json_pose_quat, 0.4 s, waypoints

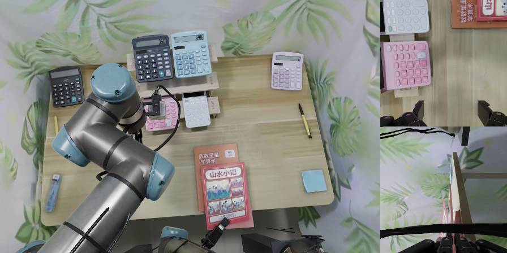R 155 -82 22, 66 -76 0, 0 1 -100, 4. L 433 156 182, -1 3 -100, -100 2 1, 79. Camera 192 27 922, 31 -3 -95, -9 -100 0
{"right": {"position": [0.155, -0.082, 0.022], "rotation": [0.249, -0.245, 0.664, -0.661], "gripper": 0.004}, "left": {"position": [0.433, 0.156, 0.182], "rotation": [0.007, -0.701, 0.713, 0.011], "gripper": 0.079}}

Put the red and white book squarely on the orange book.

{"right": {"position": [0.155, -0.061, 0.014], "rotation": [0.249, -0.246, 0.663, -0.661], "gripper": 0.002}, "left": {"rotation": [0.008, -0.701, 0.713, 0.011]}}
